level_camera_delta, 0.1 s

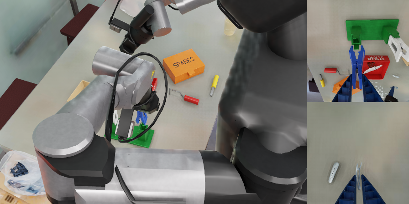R -128 890 860, -53 83 19, 34 0 94, 8. L -38 743 495, 8 96 26, -96 0 27, 14. Camera 937, 0 82 57, 100 0 0

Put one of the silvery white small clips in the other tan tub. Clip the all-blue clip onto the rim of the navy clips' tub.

R485497475500494502492 L482492496500489500498
